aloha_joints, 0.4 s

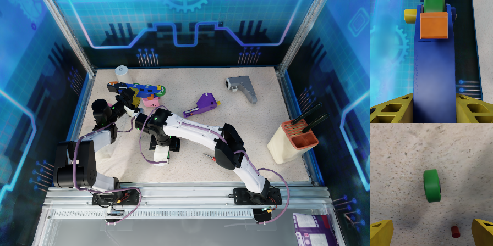R joints 65 127 118 -81 0 -110, 183 87 109, -1 0 -100, 8 100 0, 70. L joints 2 84 33 50 42 88, 397 211 227, 78 -63 -2, -4 -1 -100, 33. Camera -164 -8 951, 49 1 -87, 0 -100 -2
[0.043, 1.466, 0.567, 0.874, 0.724, 1.541, 0.35, 1.135, 2.217, 2.054, -1.407, -0.006, -1.916, 0.75]

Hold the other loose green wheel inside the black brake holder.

[0.043, 1.466, 0.567, 0.874, 0.724, 1.541, 0.20, 1.110, 2.153, 1.920, -1.294, -0.068, -1.588, 0.77]
